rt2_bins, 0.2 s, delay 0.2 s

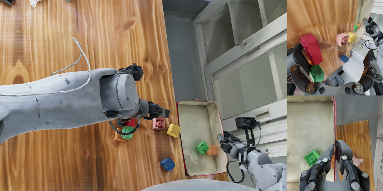R 248 -466 -58, 62 13 -78, 0 -99 -16, 3. L 310 -146 48, -6 -64 -77, -7 -76 64, 120. Camera 150 206 854, 24 -39 -89, -11 -92 37

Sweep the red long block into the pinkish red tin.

0 128 128 128 128 128 128 255 123 101 129 125 129 123 0
